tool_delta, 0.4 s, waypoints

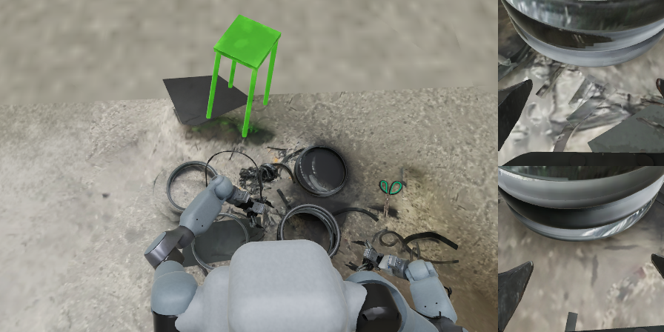R 404 1389 117, -68 67 31, 41 0 91, 101. L 67 1388 267, 69 66 -30, -40 0 -92, 101. Camera 1460, -2 94 35, 100 2 0

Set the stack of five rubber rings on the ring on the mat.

R503499541500499500500 L495503538498497501500
